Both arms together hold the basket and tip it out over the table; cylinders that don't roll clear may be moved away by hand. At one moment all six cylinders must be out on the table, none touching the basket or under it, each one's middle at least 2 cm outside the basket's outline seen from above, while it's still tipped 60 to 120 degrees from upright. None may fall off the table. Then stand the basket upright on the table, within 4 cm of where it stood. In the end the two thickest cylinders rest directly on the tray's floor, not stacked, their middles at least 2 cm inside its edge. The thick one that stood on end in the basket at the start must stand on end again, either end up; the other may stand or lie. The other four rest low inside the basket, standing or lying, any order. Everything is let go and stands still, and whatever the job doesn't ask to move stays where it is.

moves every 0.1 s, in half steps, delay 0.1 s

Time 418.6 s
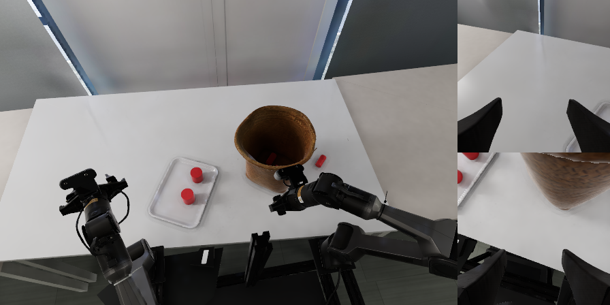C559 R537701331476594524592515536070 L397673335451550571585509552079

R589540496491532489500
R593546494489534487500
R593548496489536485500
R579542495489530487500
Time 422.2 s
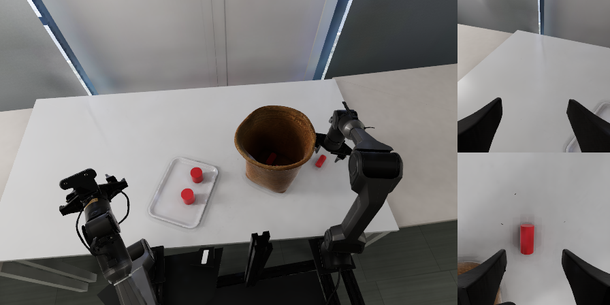C559 R583725388506600506583498444070 L397673335451550571585509552079

R492506501498504504500
R494506497498504504500
R495506493
R495506493
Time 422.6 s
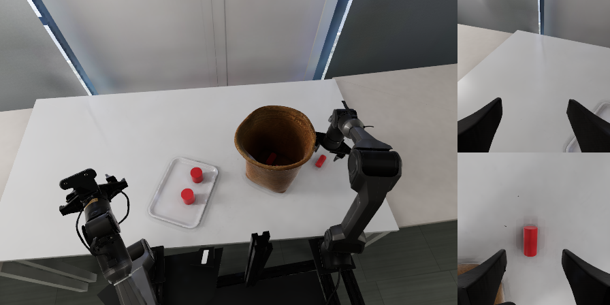C559 R583725389506600506582499443070 L397673335451550571585509552079

R495506493
R495506493
R497506494
R499504494
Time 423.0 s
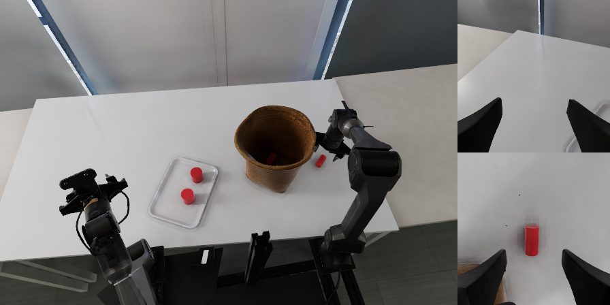C559 R583725389505600506582499443070 L397673335451550571585509552079

R500502496
R500502496
R500502496
R498502496
R498502496
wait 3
R498522502498500500485
R496540504498500500485
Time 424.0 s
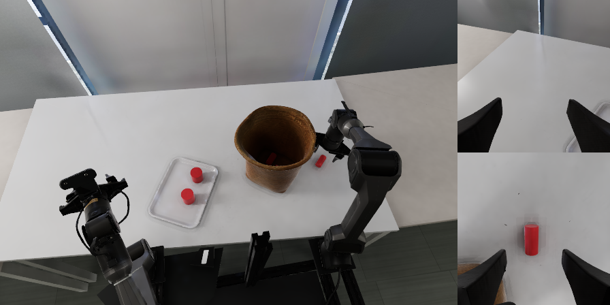C559 R582726388504600505582499442064 L397673335451550571585509552079

R496548504498500498492
R497534508
R501526510
R505522511
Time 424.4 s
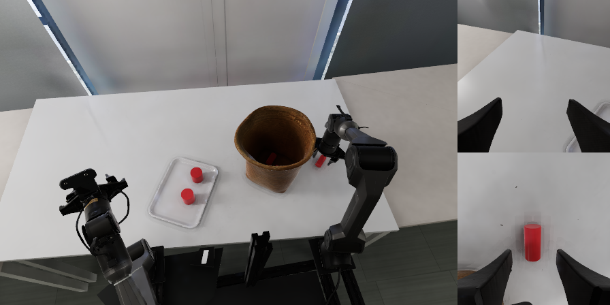C559 R581733388504600502581498441056 L397673335451550571585509552079

R505522509
R505522507
R505518507
R505518507
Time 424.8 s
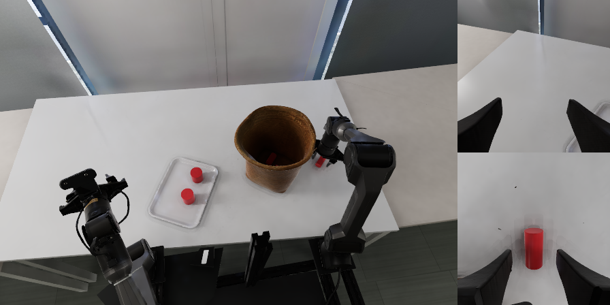C559 R581736388504600502581498441056 L397673335451550571585509552079

R505518509
R505516509
R505510507
R505504507
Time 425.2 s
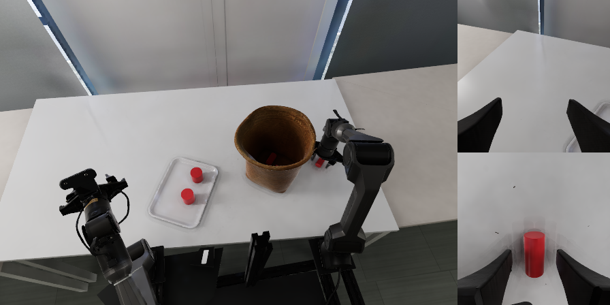C559 R581739388504600502581498441056 L397673335451550571585509552079

R505500507
R505500507
R505498507
R503498506
R504498504
R502498504
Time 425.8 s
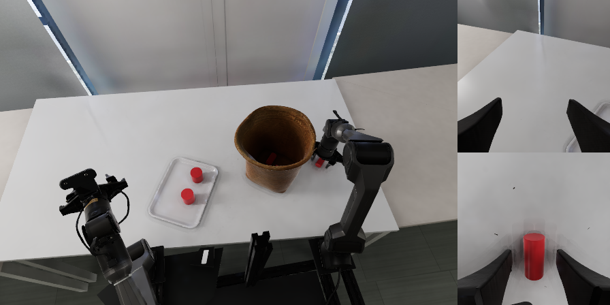C559 R582739389505600503581498442056 L397673335451550571585509552079

hold
hold
R500500500502500500460
R500500500502500500460
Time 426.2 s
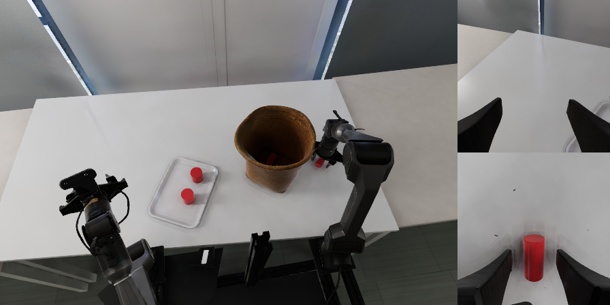C559 R582739389505600503582498442049 L397673335451550571585509552079

R500500500500500500460
R500498500500500500477
R500498500500500500478
R500498500500500500478
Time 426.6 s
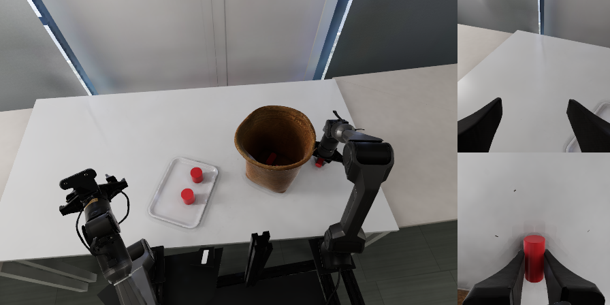C559 R582740389505600504582498442023 L397673335451550571585509552079

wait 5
R503474512504498500490
R508448525508494499490
R512408547518492496490
R515382560523488492490
R514368562527486490490
